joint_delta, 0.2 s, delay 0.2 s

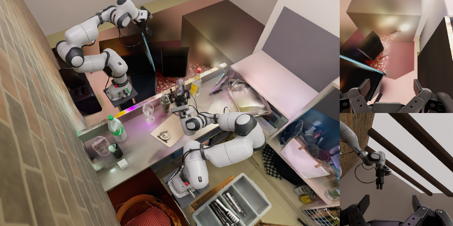R joints -28 56 65 -153 121 94 117, 242 20 336, 22 79 58, 76 -51 41, 88. L joints 4 -65 6 -159 4 123 6, 349 531 417, 50 3 -87, 1 -100 -2, 90. Camera -283 -635 1368, 30 42 -86, 81 -58 0

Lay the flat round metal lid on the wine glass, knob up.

R452368513476375526439450
